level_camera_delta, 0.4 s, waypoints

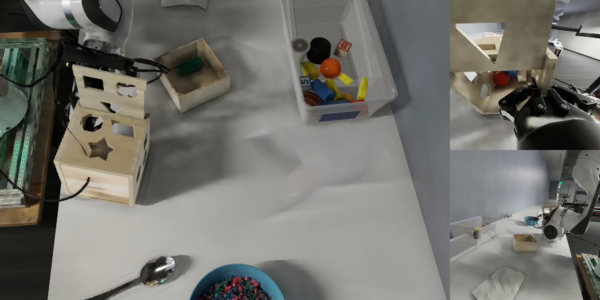R -302 762 393, -18 25 -95, -98 -15 15, 11. Camera 842, 0 89 45, 100 0 0

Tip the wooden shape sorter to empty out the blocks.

R518491507480494494489
